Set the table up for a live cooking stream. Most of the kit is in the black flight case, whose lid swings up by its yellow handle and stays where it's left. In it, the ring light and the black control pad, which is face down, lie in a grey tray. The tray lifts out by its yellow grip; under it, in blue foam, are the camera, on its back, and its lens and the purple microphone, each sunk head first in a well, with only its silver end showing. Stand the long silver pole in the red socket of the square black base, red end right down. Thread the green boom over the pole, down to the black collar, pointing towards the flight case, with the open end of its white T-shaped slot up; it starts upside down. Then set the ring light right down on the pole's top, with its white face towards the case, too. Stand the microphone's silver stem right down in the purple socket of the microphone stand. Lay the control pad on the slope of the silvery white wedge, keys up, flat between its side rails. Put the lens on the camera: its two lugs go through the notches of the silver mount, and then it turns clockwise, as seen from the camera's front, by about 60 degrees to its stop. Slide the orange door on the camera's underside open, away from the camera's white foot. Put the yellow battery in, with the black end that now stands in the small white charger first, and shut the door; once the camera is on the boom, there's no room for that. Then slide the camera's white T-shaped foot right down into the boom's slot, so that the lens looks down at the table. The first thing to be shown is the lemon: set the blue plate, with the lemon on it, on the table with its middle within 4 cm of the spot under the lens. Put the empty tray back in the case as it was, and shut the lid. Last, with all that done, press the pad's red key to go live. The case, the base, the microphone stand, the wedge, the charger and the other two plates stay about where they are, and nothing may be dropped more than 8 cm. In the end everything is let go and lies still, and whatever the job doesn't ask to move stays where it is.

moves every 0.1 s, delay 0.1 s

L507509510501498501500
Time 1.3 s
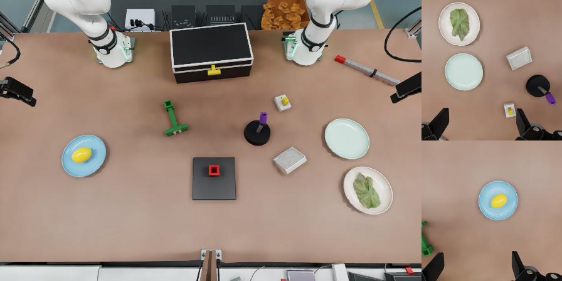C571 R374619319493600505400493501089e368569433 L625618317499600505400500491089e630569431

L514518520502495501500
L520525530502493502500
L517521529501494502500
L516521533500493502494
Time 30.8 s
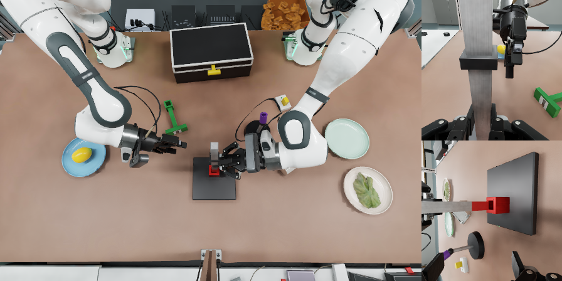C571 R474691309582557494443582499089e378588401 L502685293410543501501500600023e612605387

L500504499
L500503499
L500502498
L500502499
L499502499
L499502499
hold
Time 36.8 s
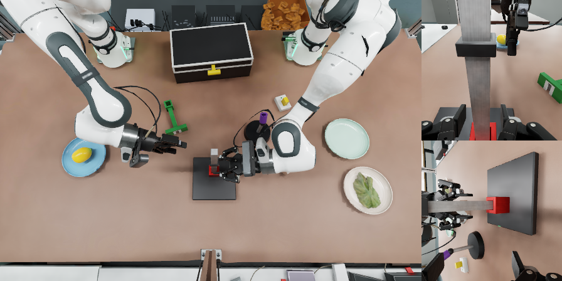C571 R474691309582557494443582499089e378588401 L501703293409542501501500600050e611614382

L500491499
L500493501
L500496503
L500497504
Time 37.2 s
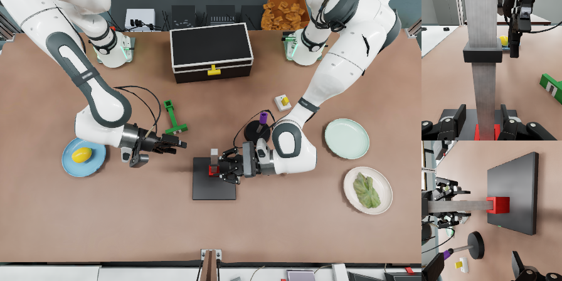C571 R474691309582557494443582499089e378588401 L501701291409542500501501600050e611614382

L500498505
L500499505
L501499505
L501500505
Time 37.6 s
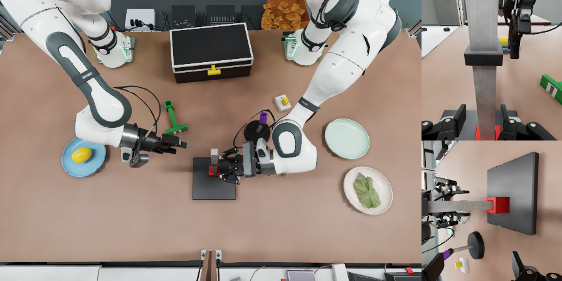C571 R474691309582557494443582499089e378588401 L501700291409542500501501600050e611614382

L501501505
L501501503
L501501502
hold
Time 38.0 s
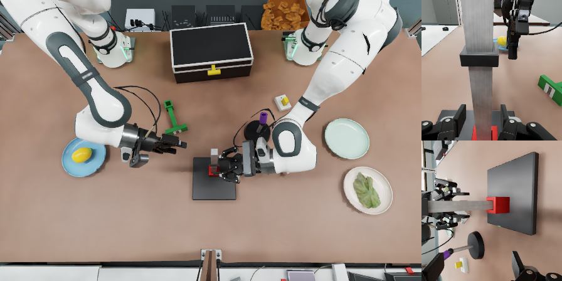C571 R474691309582557494443582499089e378588401 L501700292409542501501500600050e611614383

hold
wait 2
R494508513500497508494 L515494499
R489515525499495516494 L528488499
R490514523499496515495 L527488500
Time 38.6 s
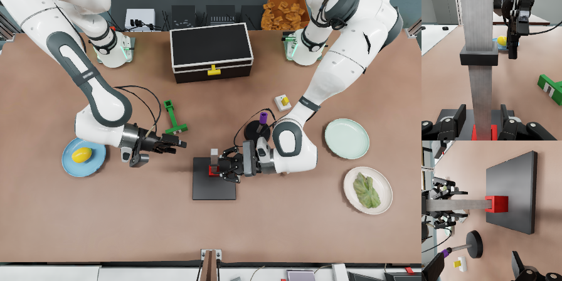C571 R474692310580559496441580498086e378588401 L502700292409542501501500600050e612613383

R489515528497495518495 L534484501
R486518530496494521495 L537482503
R488515523497496518494 L528487504
R487517525496496519494 L517492504
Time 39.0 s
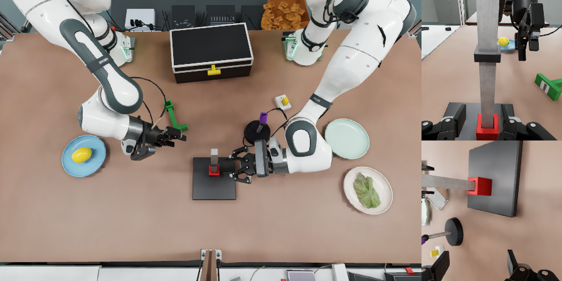C571 R470697319569572501428569493078e381584406 L512696291409542501500499600050e616608384

R485520528495495521494 L507498505
R487516521496496517495 L500501504
R488517524496496518495 L499502503
R486519527495494520495 L499501501
